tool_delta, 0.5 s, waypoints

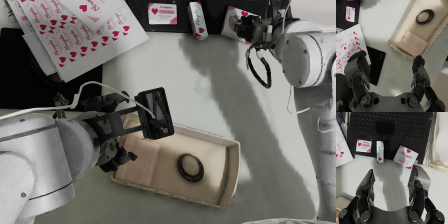R 290 688 372, -15 75 64, 98 2 20, 73. L 41 658 136, 46 81 36, 30 23 -92, 88. Camera 854, 17 96 24, 98 -18 0

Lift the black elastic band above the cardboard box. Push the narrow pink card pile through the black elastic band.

R510462525500490499481 L556545538476491536489
